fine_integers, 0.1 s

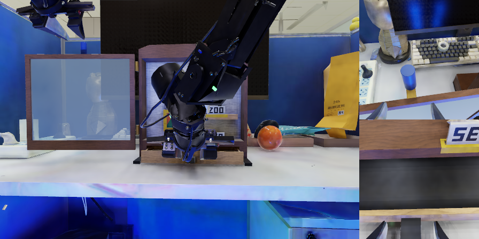R 473 -43 26, 83 -7 -55, -9 -100 -1, 40. L 521 236 308, 89 -12 -44, -13 -99 1, 38. Camera -39 -17 124, 100 0 -3, 0 -100 0
47339,-4278,2593,27308,-1268,14767,4023,52143,23642,30849,25960,-1613,16240,3795

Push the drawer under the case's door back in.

51132,-4616,2788,27281,-1113,14781,3962,52144,23642,30857,25958,-1612,16242,3799
